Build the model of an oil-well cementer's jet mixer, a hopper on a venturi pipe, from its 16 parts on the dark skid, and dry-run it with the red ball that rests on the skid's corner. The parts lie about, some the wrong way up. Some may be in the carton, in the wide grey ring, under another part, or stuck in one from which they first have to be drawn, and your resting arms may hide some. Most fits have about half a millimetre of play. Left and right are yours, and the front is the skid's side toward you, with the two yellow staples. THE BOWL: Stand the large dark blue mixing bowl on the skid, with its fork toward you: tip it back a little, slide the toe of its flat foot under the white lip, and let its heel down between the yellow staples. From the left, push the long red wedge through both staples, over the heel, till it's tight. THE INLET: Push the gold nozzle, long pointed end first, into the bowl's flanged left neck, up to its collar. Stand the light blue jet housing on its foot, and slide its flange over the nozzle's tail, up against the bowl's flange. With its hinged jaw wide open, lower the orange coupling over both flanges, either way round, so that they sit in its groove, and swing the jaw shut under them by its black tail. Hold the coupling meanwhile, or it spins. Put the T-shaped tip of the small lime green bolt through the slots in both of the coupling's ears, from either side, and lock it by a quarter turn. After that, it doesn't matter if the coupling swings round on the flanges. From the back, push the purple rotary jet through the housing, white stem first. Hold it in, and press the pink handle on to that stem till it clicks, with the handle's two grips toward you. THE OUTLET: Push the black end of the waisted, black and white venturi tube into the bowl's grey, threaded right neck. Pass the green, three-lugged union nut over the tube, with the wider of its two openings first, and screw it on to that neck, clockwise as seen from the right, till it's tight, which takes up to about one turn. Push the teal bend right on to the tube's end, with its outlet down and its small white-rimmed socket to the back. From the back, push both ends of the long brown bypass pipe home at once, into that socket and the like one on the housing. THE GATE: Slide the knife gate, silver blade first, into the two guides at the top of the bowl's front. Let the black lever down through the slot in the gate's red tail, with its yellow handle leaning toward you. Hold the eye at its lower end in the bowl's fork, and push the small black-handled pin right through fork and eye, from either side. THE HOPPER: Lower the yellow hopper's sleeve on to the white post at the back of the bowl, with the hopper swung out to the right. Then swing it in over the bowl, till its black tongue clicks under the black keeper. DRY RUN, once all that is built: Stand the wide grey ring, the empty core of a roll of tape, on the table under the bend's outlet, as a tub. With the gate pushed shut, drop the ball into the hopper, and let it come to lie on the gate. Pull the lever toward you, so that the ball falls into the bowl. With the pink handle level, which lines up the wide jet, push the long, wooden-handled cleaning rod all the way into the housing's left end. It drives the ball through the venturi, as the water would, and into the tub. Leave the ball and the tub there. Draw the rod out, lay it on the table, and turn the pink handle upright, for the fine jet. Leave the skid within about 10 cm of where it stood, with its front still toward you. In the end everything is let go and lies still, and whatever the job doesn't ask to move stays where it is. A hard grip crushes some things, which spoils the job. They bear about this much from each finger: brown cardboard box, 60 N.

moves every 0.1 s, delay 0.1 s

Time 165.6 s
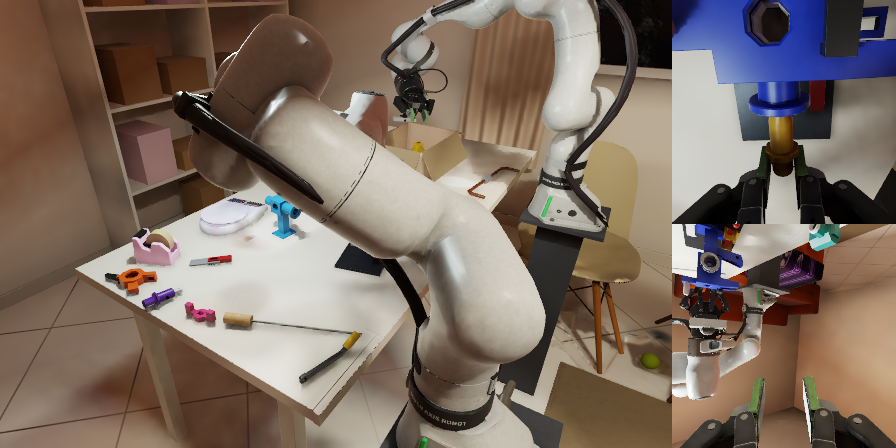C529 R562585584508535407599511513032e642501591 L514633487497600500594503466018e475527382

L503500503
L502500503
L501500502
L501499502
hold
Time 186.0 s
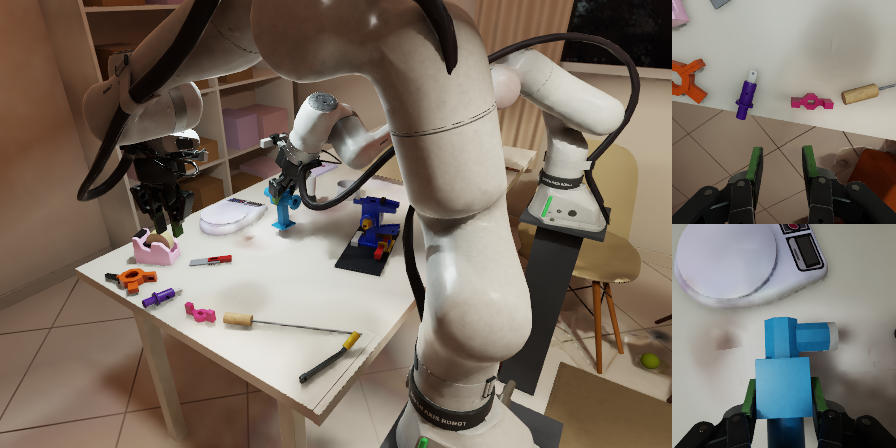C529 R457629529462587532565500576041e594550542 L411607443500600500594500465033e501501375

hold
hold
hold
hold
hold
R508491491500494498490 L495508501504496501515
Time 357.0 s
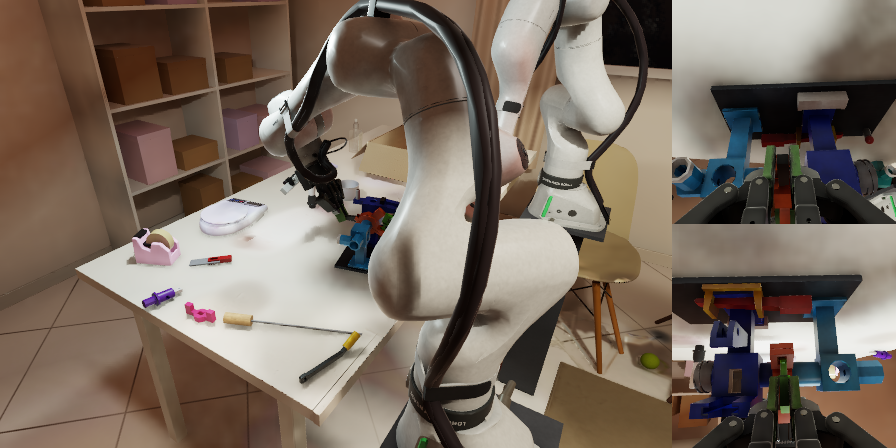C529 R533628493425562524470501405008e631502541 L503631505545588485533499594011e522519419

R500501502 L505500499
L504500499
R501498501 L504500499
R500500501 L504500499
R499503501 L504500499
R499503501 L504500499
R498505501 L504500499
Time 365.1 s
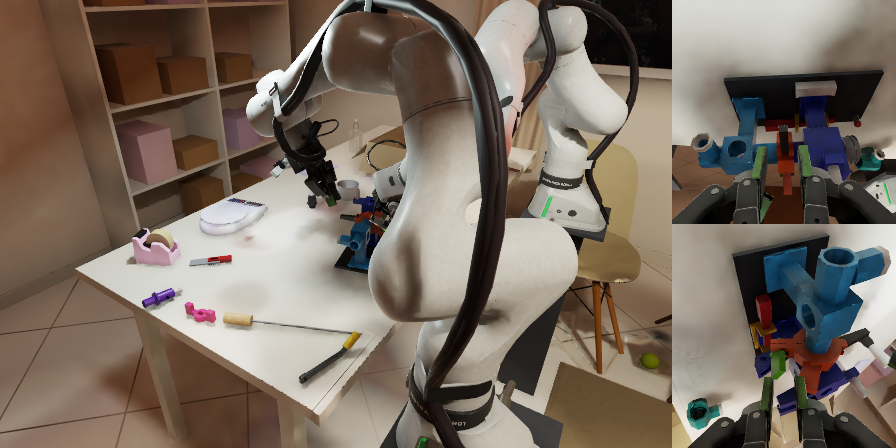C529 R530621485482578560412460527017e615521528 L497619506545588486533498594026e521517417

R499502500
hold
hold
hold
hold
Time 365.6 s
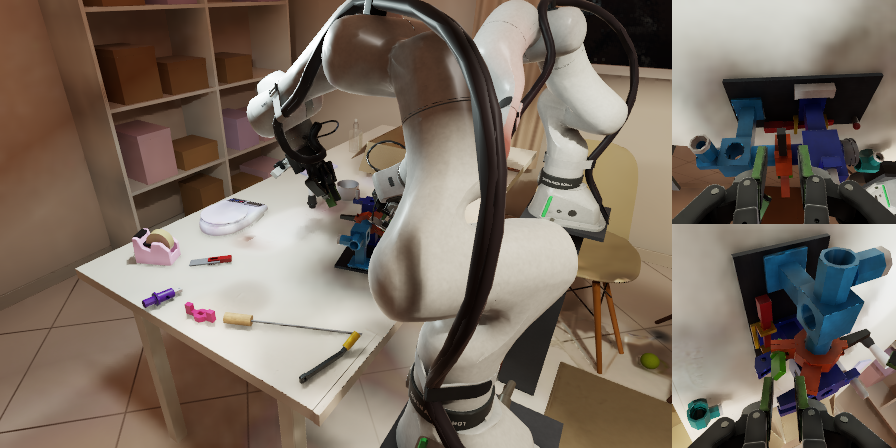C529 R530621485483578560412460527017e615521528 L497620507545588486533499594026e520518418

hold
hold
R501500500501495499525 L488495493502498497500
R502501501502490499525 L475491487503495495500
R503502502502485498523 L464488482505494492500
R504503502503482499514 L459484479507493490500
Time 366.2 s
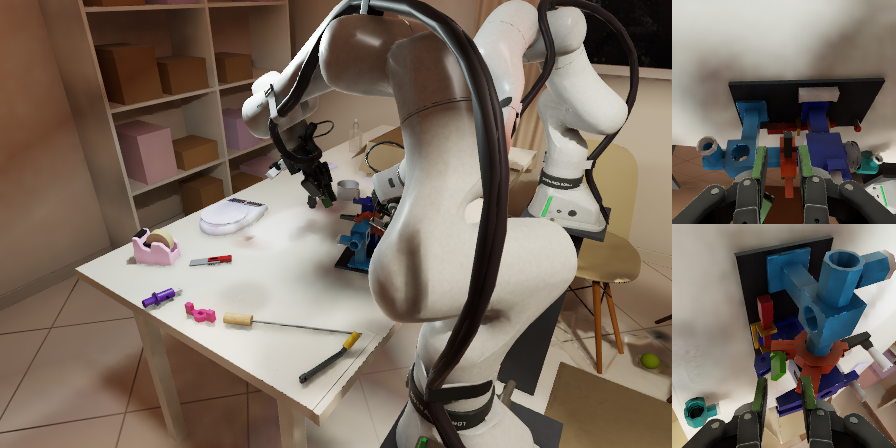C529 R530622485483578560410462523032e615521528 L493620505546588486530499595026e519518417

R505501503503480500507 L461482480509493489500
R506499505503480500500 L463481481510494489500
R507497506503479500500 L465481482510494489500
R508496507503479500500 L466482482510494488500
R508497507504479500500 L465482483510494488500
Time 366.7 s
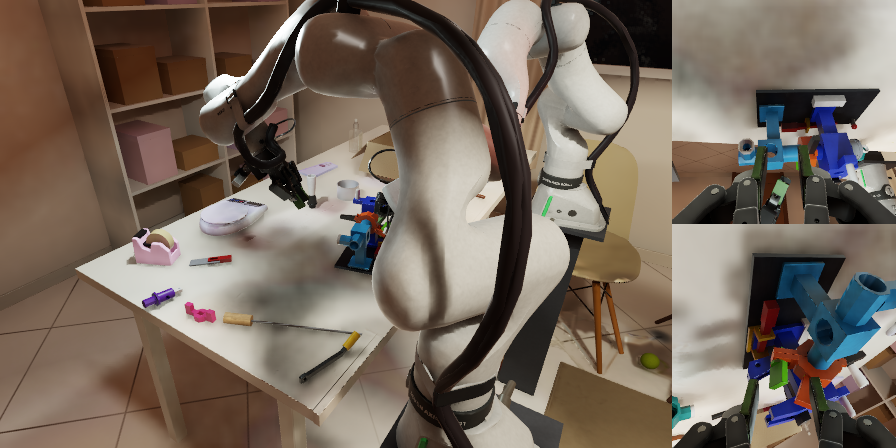C529 R531624485474577558406465503043e617518529 L476615496556583496520491598026e510517412

R509497507504479500500 L464483484510494489500
R509497506504479500500 L462484485510494489500
R510498506504480500500 L461486487510494489500
R509497506505481501500 L462488489510495490500
R509497505504482501500 L465491492509496491500
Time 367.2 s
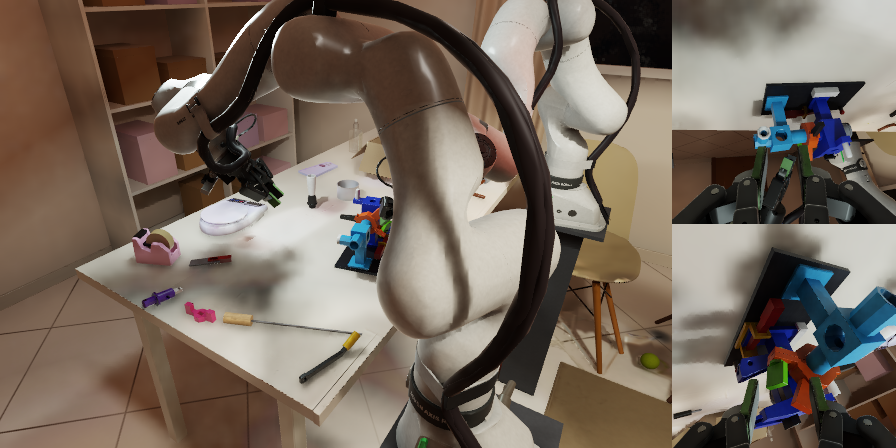C529 R532625486464574556407468483043e620515531 L463609488565576506510483598026e502518408

R508497504504484501500 L471492495508497492500
R508496504503486500500 L476494498507498493500
R507496504502488501500 L481495501507498495500
R506496503501490501500 L485496503507499496500
R507497503504485501500 L490497505506500497500
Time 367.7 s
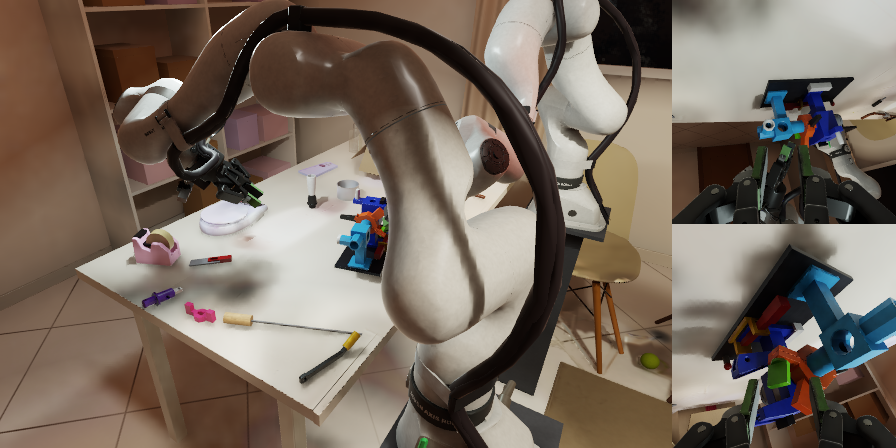C529 R533626487457571555410470468043e622512532 L452606482571569514502478598026e494522405

R509498504507480500500 L495498506506500498500
R511500505509476499500 L497499507506501499500
R513500505511474499500 L499499508505501499500
R514500505512474499500 L499499507505501499500
R514499505512474500500 L499499507505500499500
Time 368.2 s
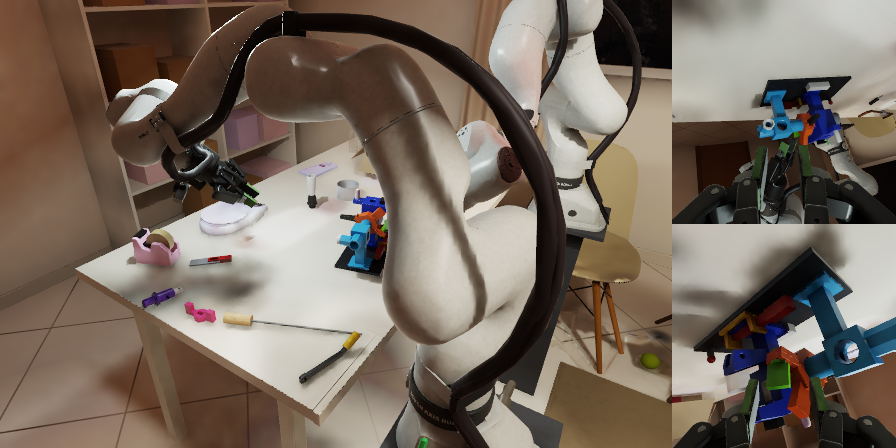C529 R534627488446566552419477446043e624510532 L450605482572568515502477597026e492524405

R512498504508480500500 L498500505504500499500
R511496502504486500500 L498501503
R509494501501491500500
R507494500500494501500
R506494500500495501500
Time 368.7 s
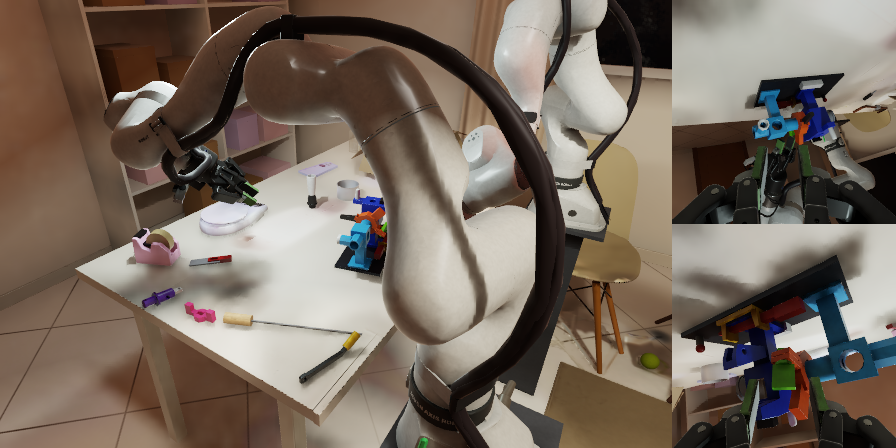C529 R536628489438562549429483432043e626508533 L449605483573567518501473596026e492525406

R506496500499495501500
R506497500499496500500
R504497501
R502498502
R499499502
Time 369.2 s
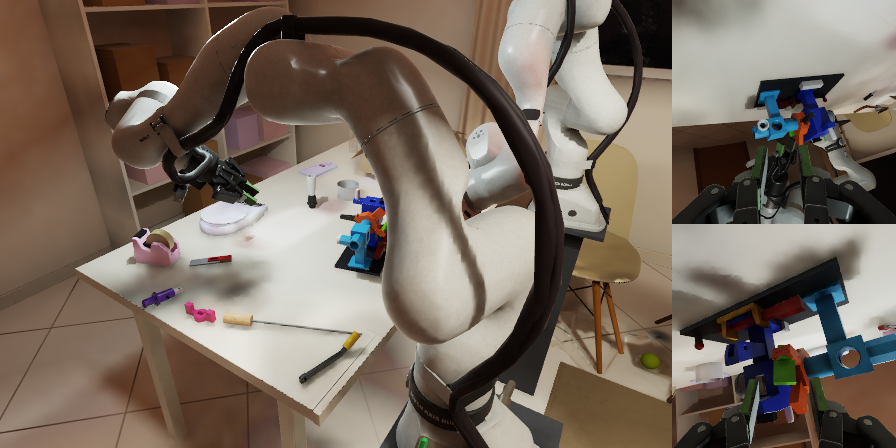C529 R538627489436562546432483429043e628507534 L449605483572567517502473596026e492525406

R498501501
R498502500
R499502499
R499502498
R500502498
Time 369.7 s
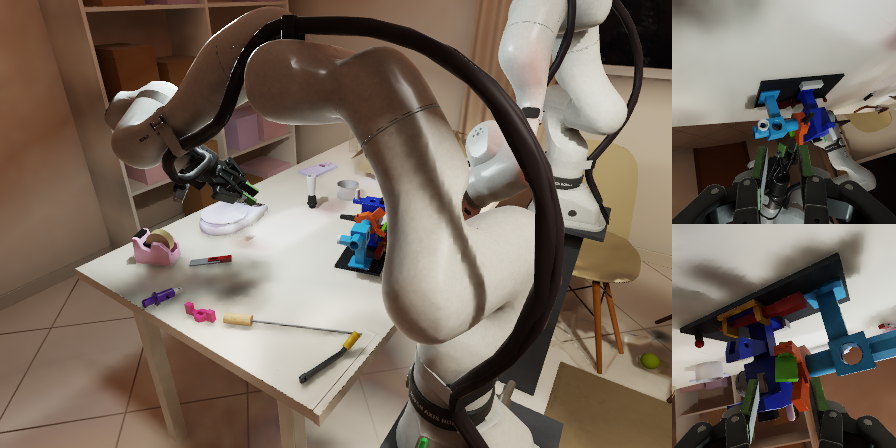C529 R538626490436562546432483429043e628506535 L449605483572567517502473596026e492525406

R500502498
R500502498
R500502498
R500502498
R499502498
R499502498
R499502499
R499501499
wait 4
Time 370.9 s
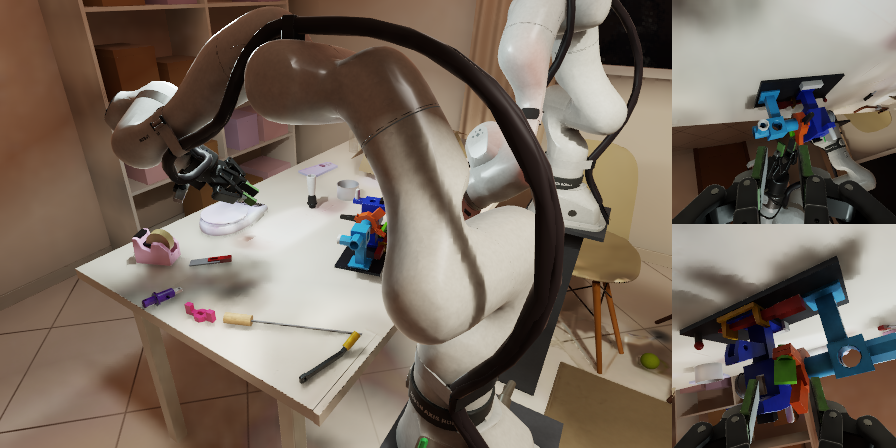C529 R538627489436562545432483429043e628506535 L449605483572567517502473596026e492525406

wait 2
R494505505
R488509508
R486510509
R485512509
R486511508
R487510506
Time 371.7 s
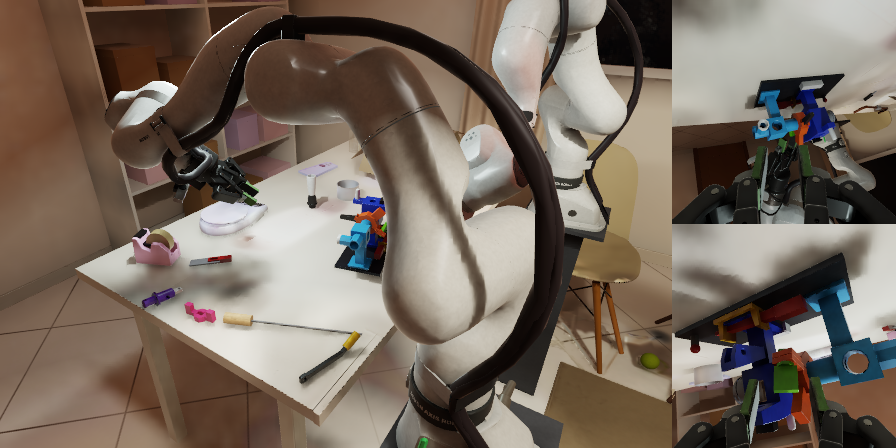C529 R535629491437562546432483429043e626508535 L449605483572567517502473596026e492525406

R489509505
R490508504
R491507504
R491507504
R491507504
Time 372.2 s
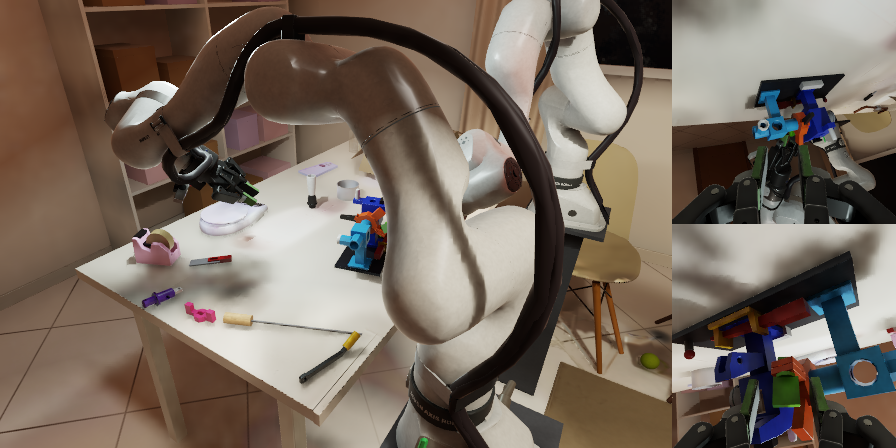C529 R532632494437562547431483429043e623510535 L449606483572567517501473596026e492525406

R492505503
R494504502
R496502501
R496502500
R497501500
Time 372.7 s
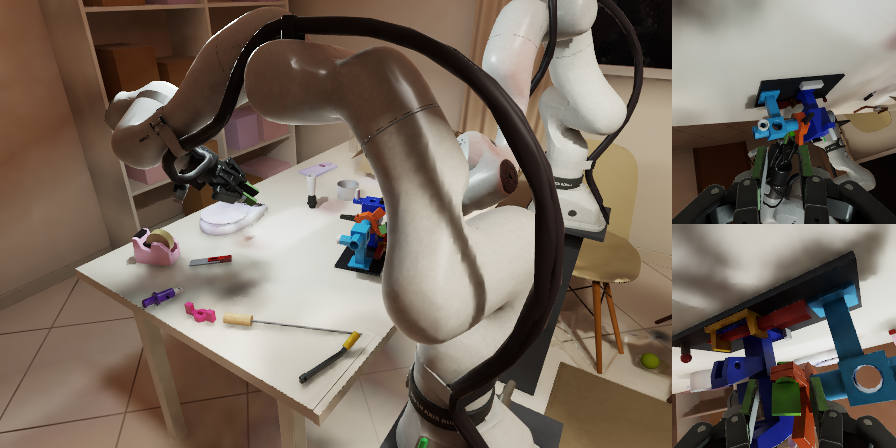C529 R531633495437562547431483429043e622511535 L449606483572567517501473596026e492525406

R497501500
R497501501
hold
hold
hold
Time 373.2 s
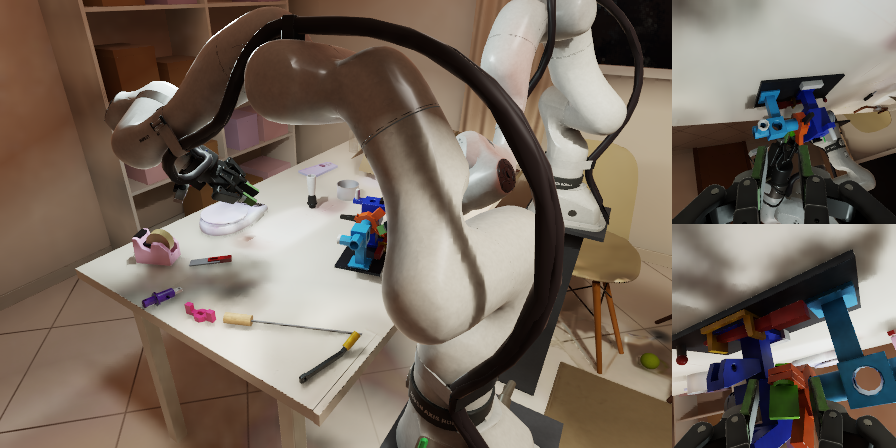C529 R529634495436562546432482429043e622511535 L449606483572567517501473596026e492525406

R502499498
R502499498
hold
hold
hold
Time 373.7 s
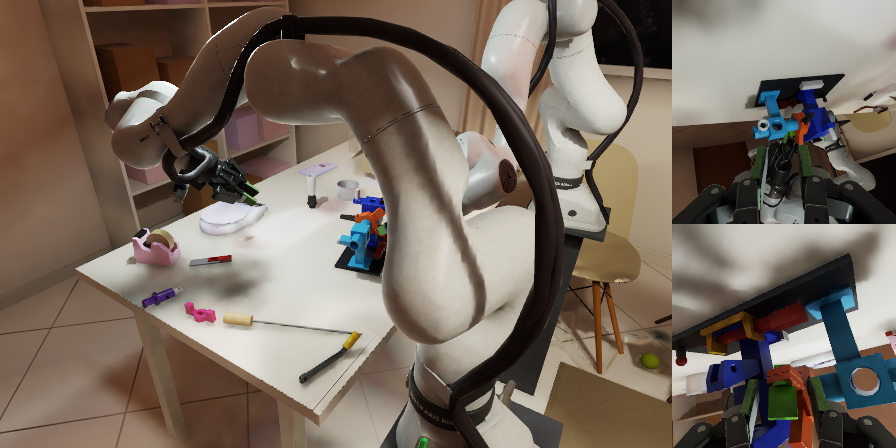C529 R530634494436562545432482429043e622511535 L449606483572567517501473596026e492525406

R500499502
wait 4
R500499501500501500460
R500499501500501500460
R500499501500501500460
R500499501500501500469
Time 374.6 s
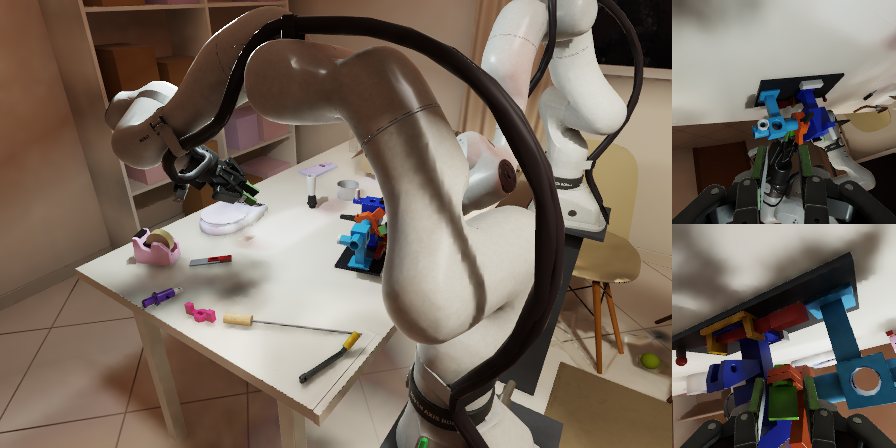C529 R530634494436562545432482429028e622511535 L449605483572567518501473596026e492525406

R500499501500501500477
R501499501500501500477
R501499501500501500477
hold
hold
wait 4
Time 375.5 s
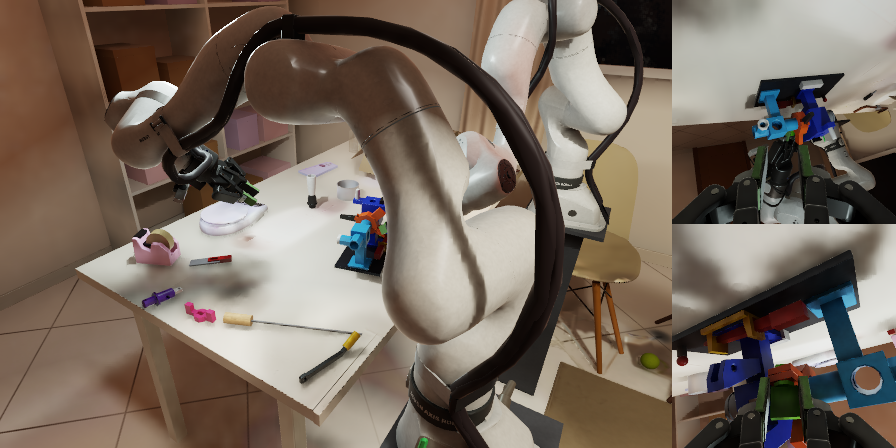C529 R530634495436562546431482429024e622511535 L449605483572567518501473596026e492525406

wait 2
R500500500503493499490
R500500500506487498490
R500500500508480497490
R501501500509477497490
R502501502508475496490
R502501502508474495490
R502500502508474495490
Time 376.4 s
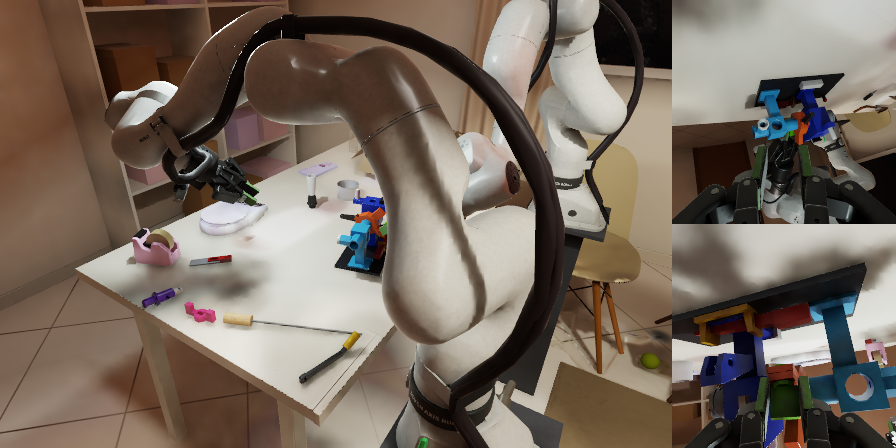C529 R529634494429559539446491416023e623509536 L449605483572567518501473596026e492525406

R503500502509474495490
R503500502506480496490
R504501501504487496490
R504501501502492497490
R503501500501494498490
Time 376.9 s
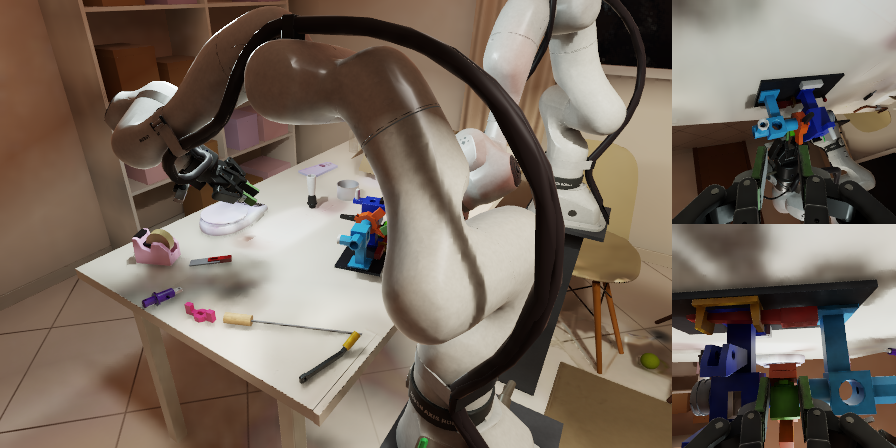C529 R529633495424558529464500407024e625507538 L449605483572567517501473596026e492525406

R503502500500495498490
R503502500500495498490
R503502501500496498490
R501501502500497499490
hold
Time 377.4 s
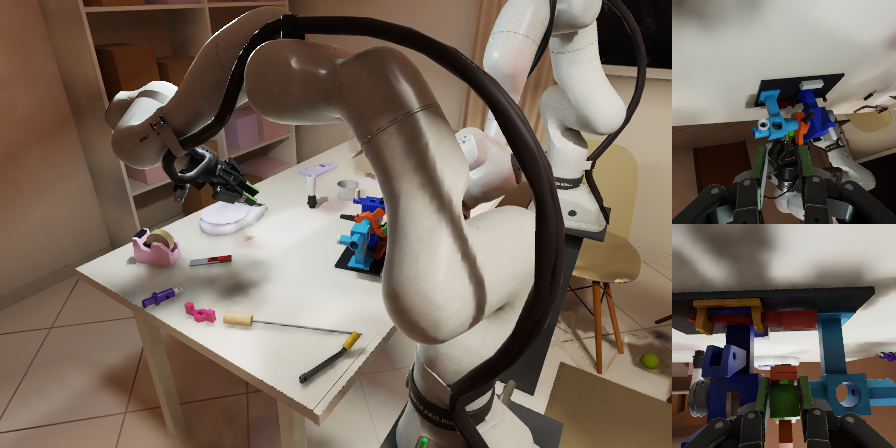C529 R530634495424559526468501405024e626506539 L449605483572567517501473596026e492525406

hold
hold
hold
hold
R500500501500501500514
R500500501500501500510
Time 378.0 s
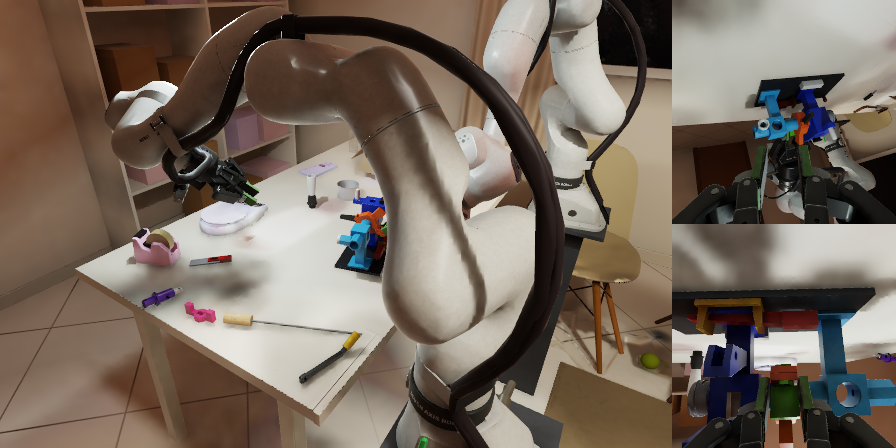C529 R530634495424560525470501405024e626506539 L449605483572567517501473596026e492525406

R500500501500501500510
hold
hold
hold
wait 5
R506495497
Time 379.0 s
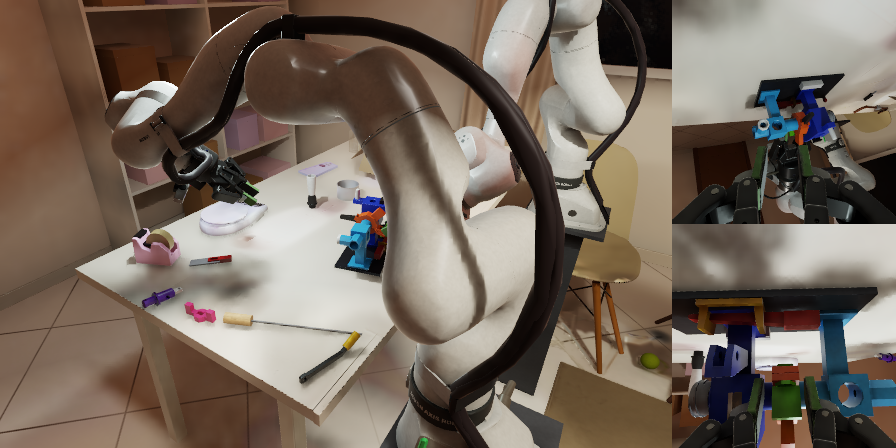C529 R530634495424560525469501405034e626506539 L449605483572567517501473596026e492525406

R512490495
R525480490
R536471487
R530475490
R521481496
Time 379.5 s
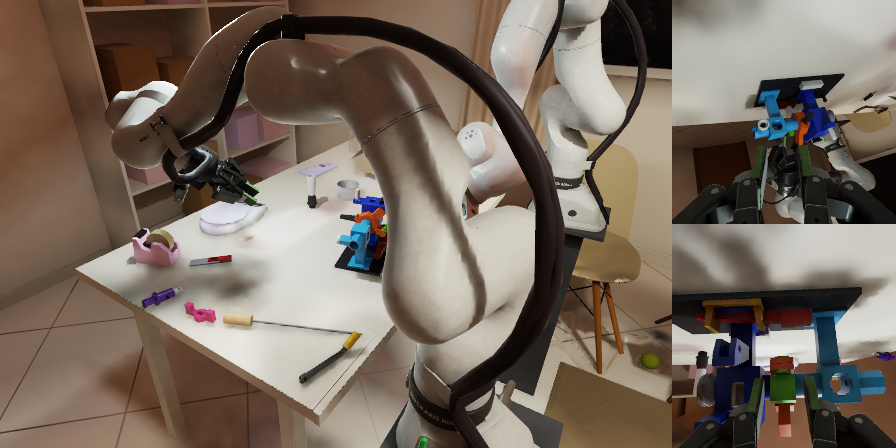C529 R534631493425561525468500405034e629504540 L449605483572567517501473596026e492525406

R510489502
R504496504
R502499503
hold
hold
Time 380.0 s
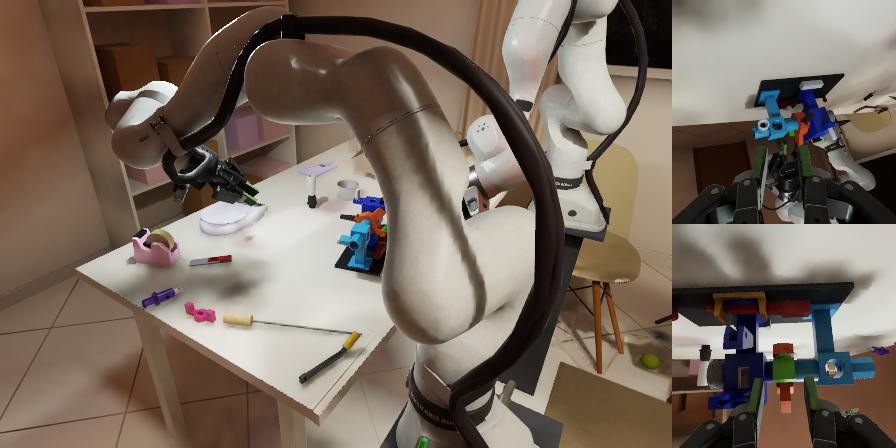C529 R539626492424560525469500405034e635500540 L449605483572567517501473596026e492525406

hold
hold
R500499498
hold
hold
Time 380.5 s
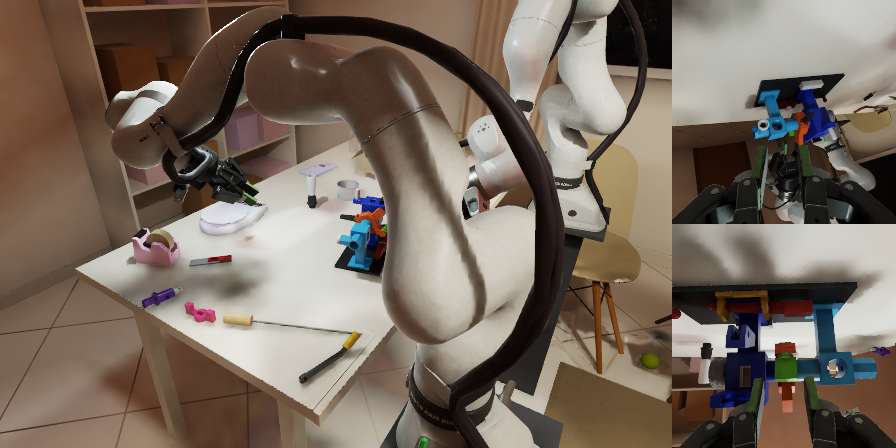C529 R540626492424560526469501405034e635500540 L449605483572567517501473596026e492525406

hold
hold
L496509488500502506512
L492517476500503511512
L492519472501504513509
L492521466502505515500
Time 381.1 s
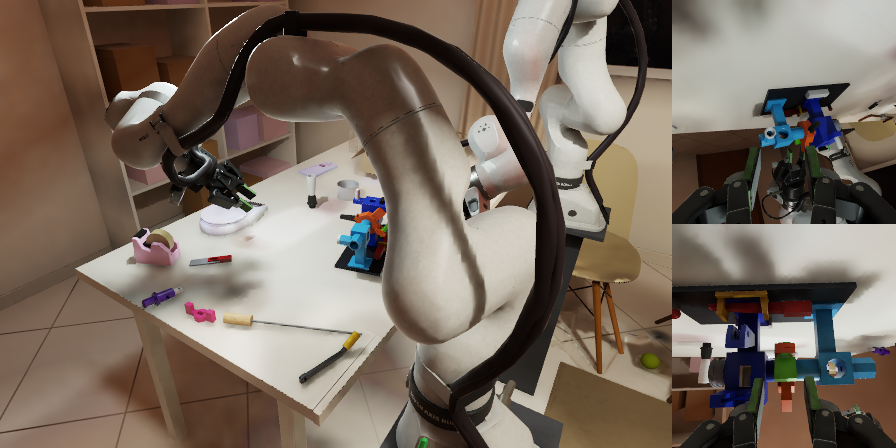C529 R540626492424560526469501405034e635500540 L447609481568571516503475597038e493523405

L492523461502506516500
L494521463502506515500
L495521461501507515500
L494523460501507516500
L494520464501507515500
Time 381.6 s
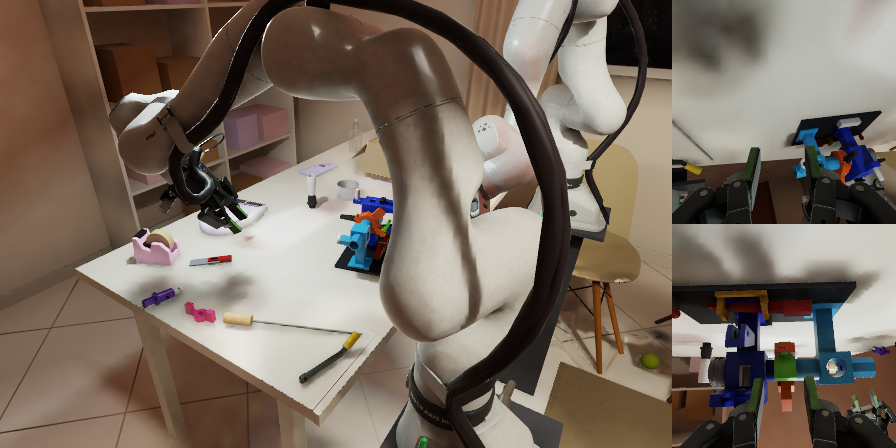C529 R540626492424559526469501405034e635500540 L442618469553584513513477596038e499515402

L494521462501507515500
L493522460501507516500
L493520463500507515500
L493520462500507515500
L492521460499508516500
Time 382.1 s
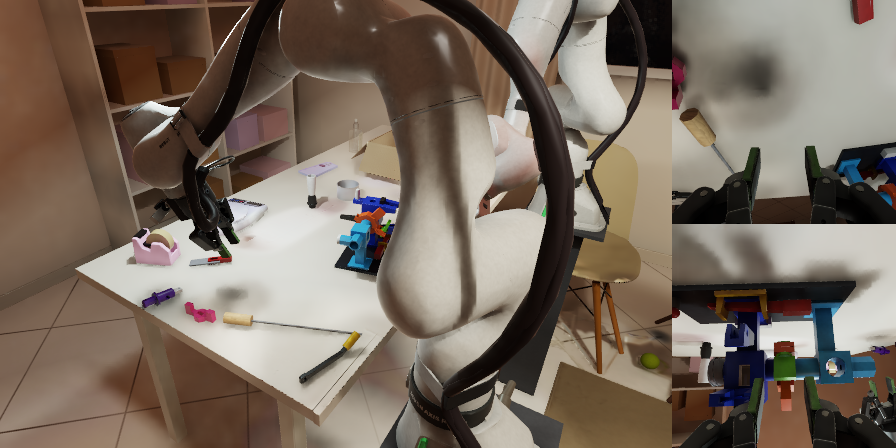C529 R539626492424559526469501405034e635500540 L438626458538592509523481596038e505509399

L492519464499507514500
L492520462499507514500
L491519463499507514500
L491518464499507514500
L495511473499505510500
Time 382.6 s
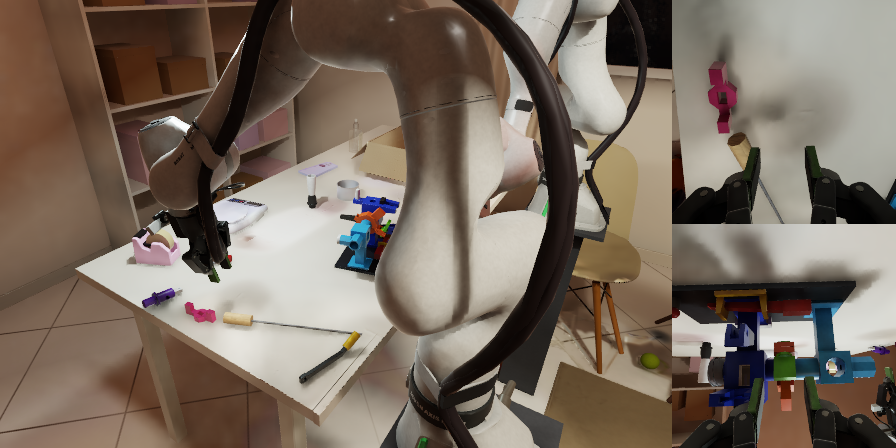C529 R539626492424559526469501405034e635500540 L433636445518598504533490594038e509505396

L496509477499505508500
L495507480499504507500
L493506480499504507500
L493506481499503506500
L494505483499503505500
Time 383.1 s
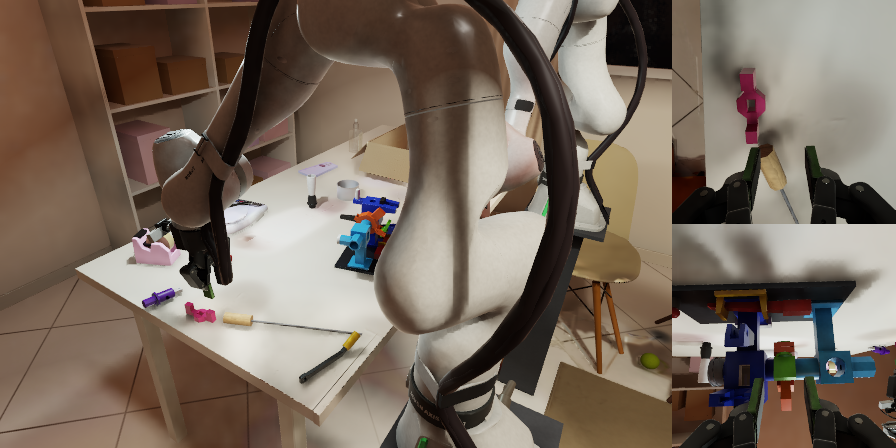C529 R539626492424559526469501405034e635500540 L432641438507600502538495592038e511503395

L494503484499503504500
L495503486499503504500
L494502486499503504500
L494502486499503504500
L495501488499502503500
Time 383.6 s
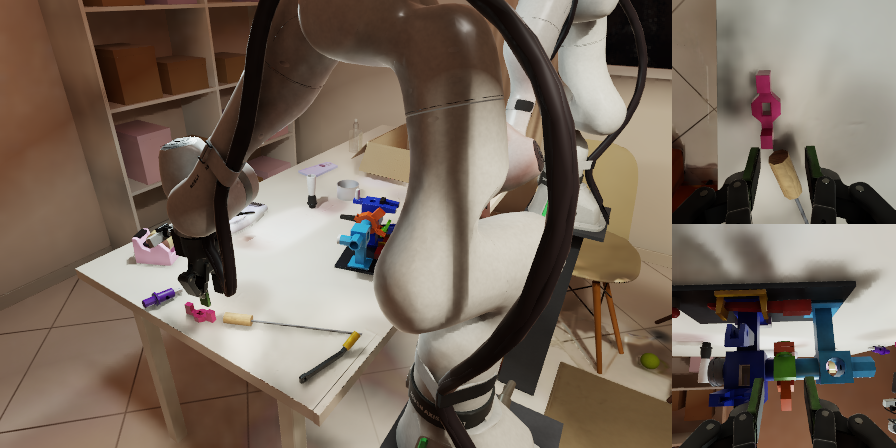C529 R539626492424559526469501405034e635500540 L431643434502600501540498592038e511503394

L496499490
L496498492
L496497493
L496497494
L496497494
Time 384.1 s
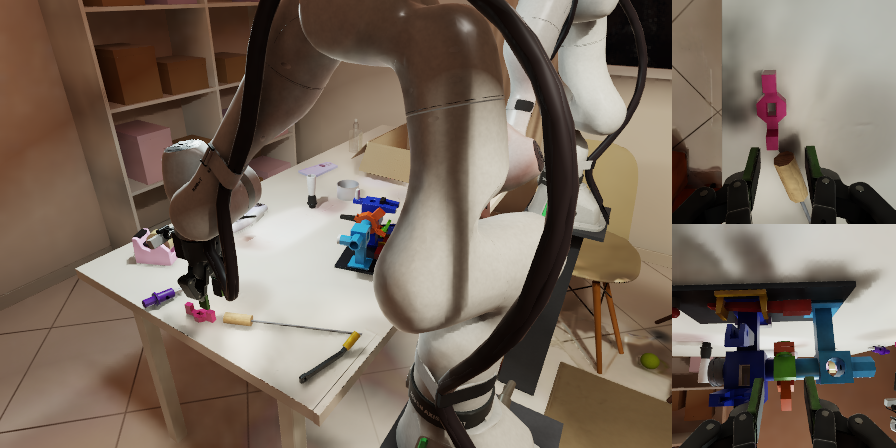C529 R539626492424559526469501405034e635500540 L431644433500600501541499591038e512503394

L497498495
L499498496
L500499498
hold
hold
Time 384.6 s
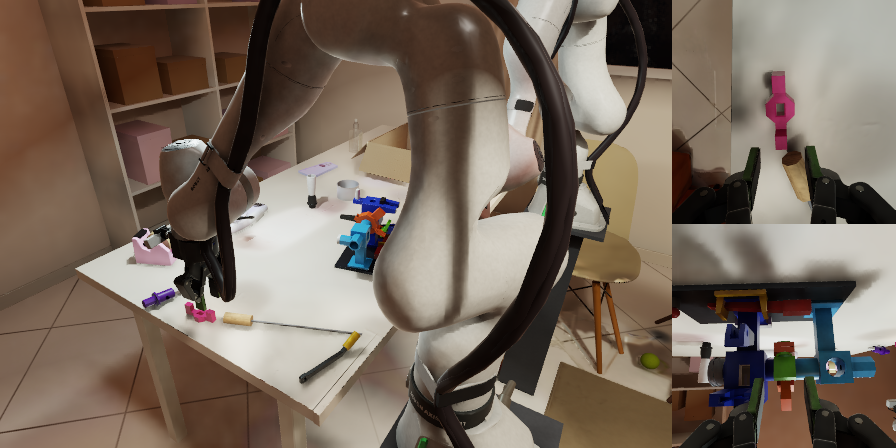C529 R539626492424559526469501405034e635500540 L429643431499600500542500591038e512503394

hold
L500510500
L500520498
L499529499
L497536501
L495535502
L494532503
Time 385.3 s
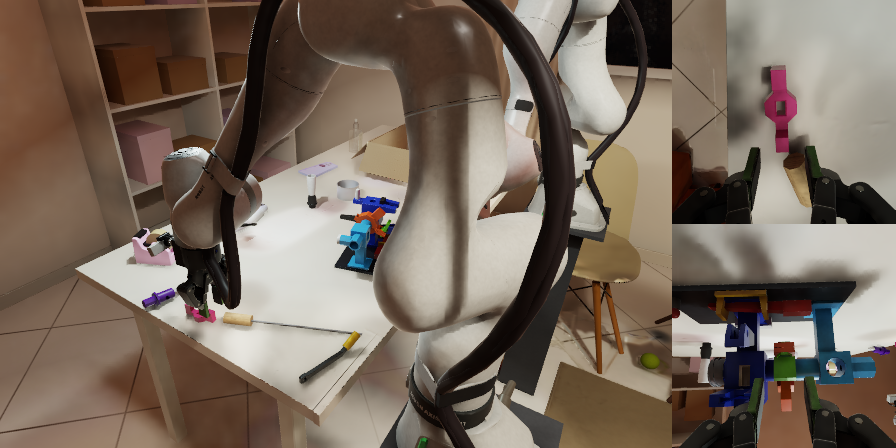C529 R539626492424559526469501405034e635500540 L431648430500600500543500590038e511504396

L493523504
L492515505
L491510506
L491507507
L492507505501499500462
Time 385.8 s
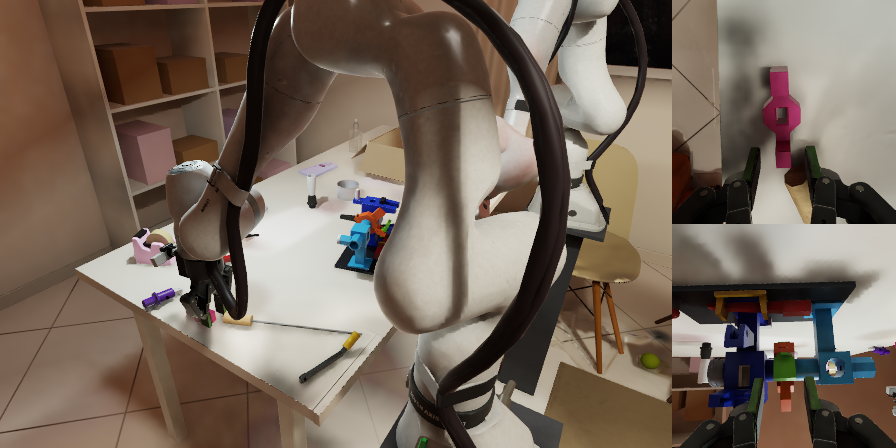C529 R539626492424559526469501405034e635500540 L431653430500600500542500591038e509507399

L494506503501499500462
L497504502500500500465
L499502501500500500475
L500500501500500500485
L501500500500500500487
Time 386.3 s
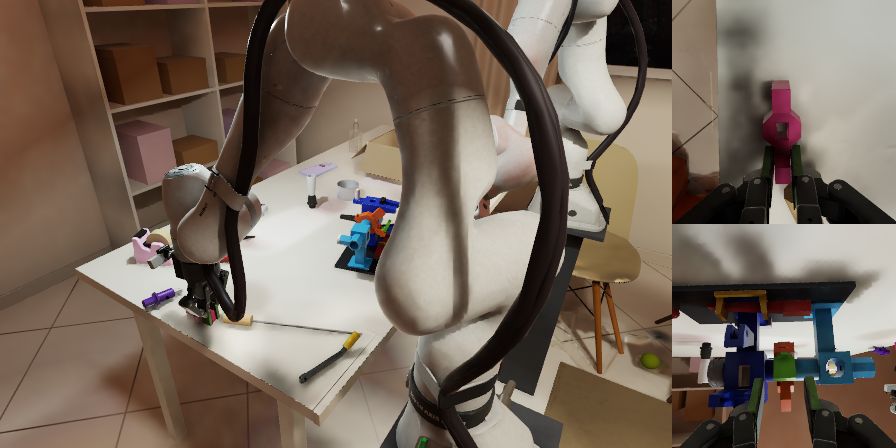C529 R539626492424559526469501405034e635500540 L429655431500600500542500591013e507509400

L502500500500500500487
L502500500500500500487
L502500500
L502500499
L502500499
L502500499
L502496499
L502492499
L502481499
L502470499
L502470499
L504475497
L506483495
L507489493
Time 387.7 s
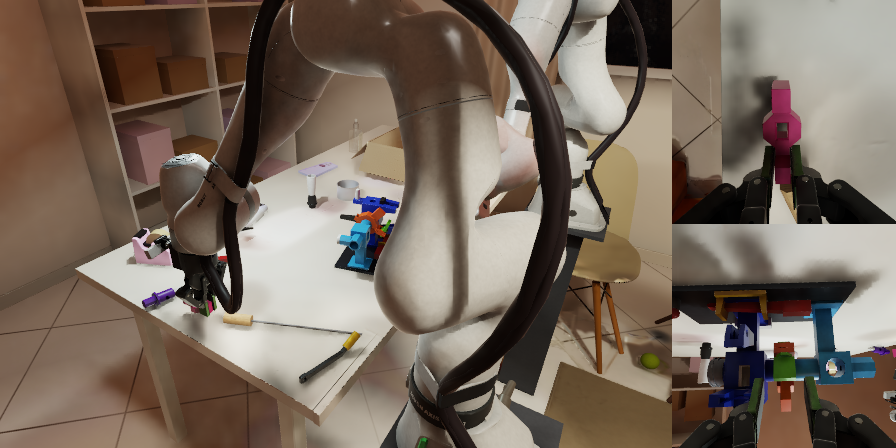C529 R539626492424560526469501405034e635500540 L428650433498600503542498591013e509507399

L507492492497499498490
L506492494
L504494496
L502496498
L501498499
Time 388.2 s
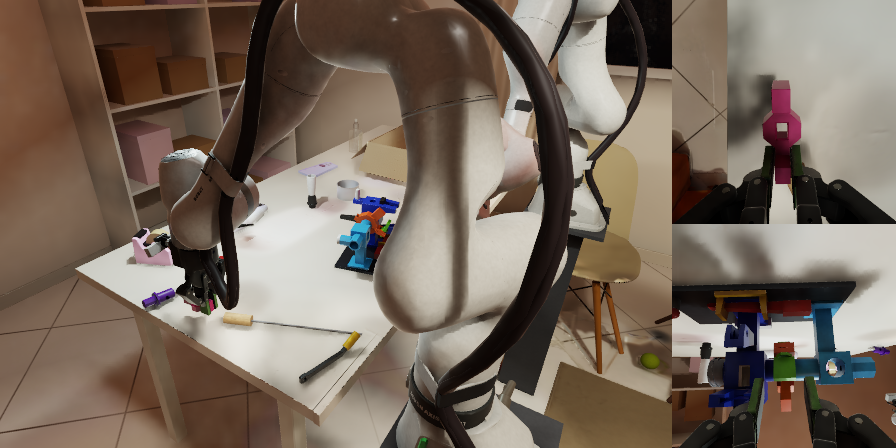C529 R539626492424559526469501405034e635500540 L429648431500600500542500591013e510505397

hold
hold
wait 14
R499486518494504497500 L513482507500501501490
R497471535488509494500 L527464514500502501490
R496455551484512493500 L542446520
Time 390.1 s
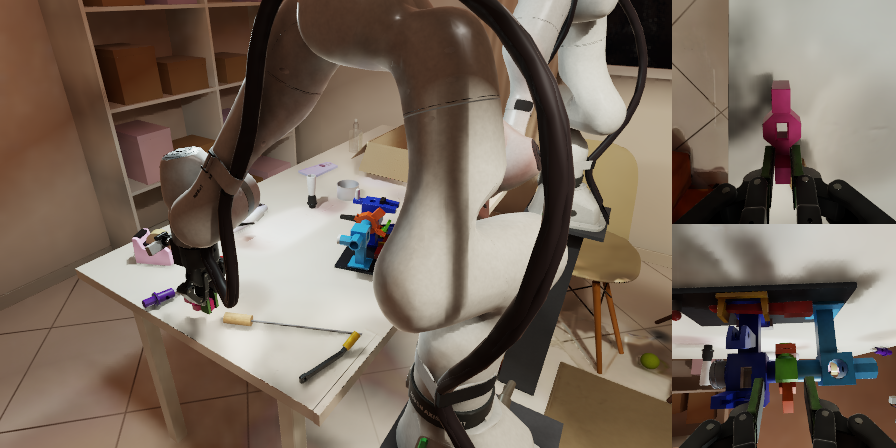C529 R539626493426562526467499406034e636500541 L430646432499600499542501591013e512504395

R497443561482514493500 L553434522502502499490
R503440566482514493500 L559430519503502498490
R508442566481514493500 L561431516504502498490
R511454560484513494500 L559443514504502498490
R512466553486512495500 L556456513504502498490
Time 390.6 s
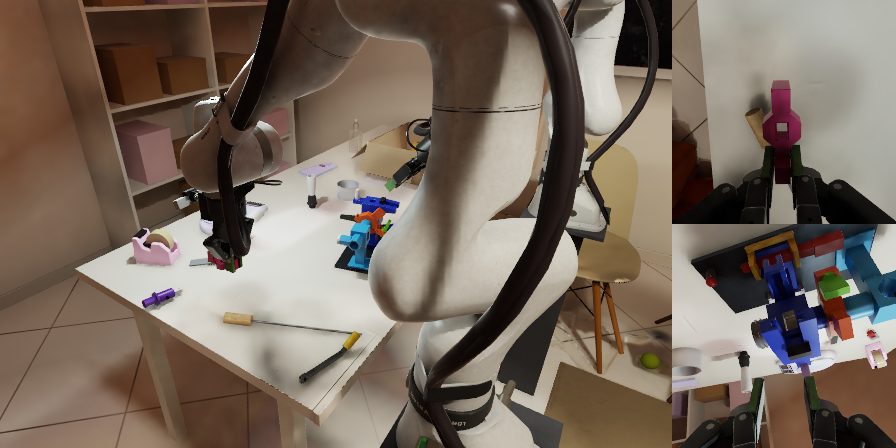C529 R533609514438576523448483416034e650493551 L445625441498600497545503589013e523495382

R513476547488511495500 L553467513503503498490
R513486534491507496500 L541478510502502498490
R511492534492507496500 L541486512502503499490
R510496538492508495500 L543490515501503499490
R509497543491510494500 L548492518501504499490
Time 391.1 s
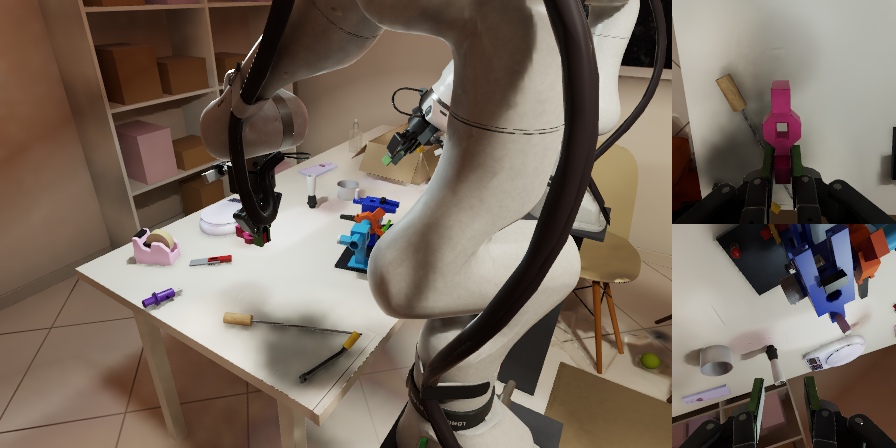C529 R533600530446582519436475427034e660490556 L460614447499600499548501588013e528491368

R508497536493508496500 L541493515501503499490
R508498536493508496500 L541494515501504500490
R508500537492508495500 L541496515501504500490
R507501541492509494500 L546496517501504499490
R507501534494507495500 L539497514501503499490
